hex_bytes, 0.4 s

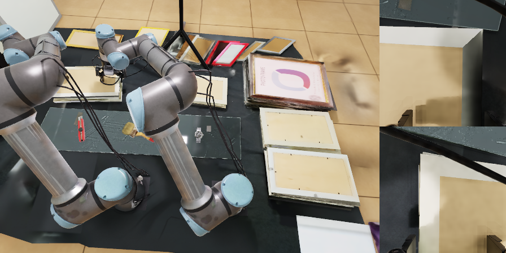R -402 870 732, -20 98 -3, -97 -20 -12, 88. L -680 867 726, 20 98 2, -97 20 -12, 88. Camera 940, 2 89 46, 100 -2 0

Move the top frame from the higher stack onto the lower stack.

7FF8258078008008000008007E2807800800800000
